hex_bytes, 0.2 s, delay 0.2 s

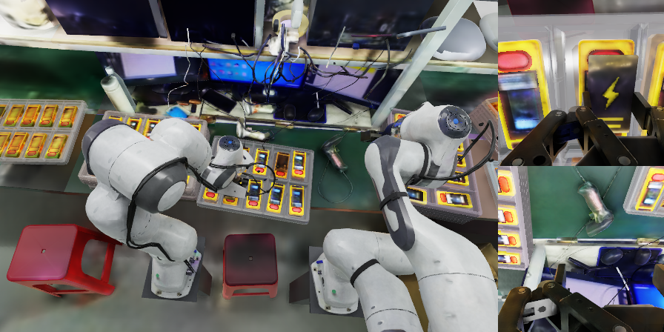R 429 759 498, 3 89 45, -100 0 6, 88. L -54 1097 472, -1 100 -3, -98 -1 19, 47. Camera 1152, 2 88 47, 100 -2 0

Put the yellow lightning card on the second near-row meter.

8008008008008008000047FF7FC81D800800800959
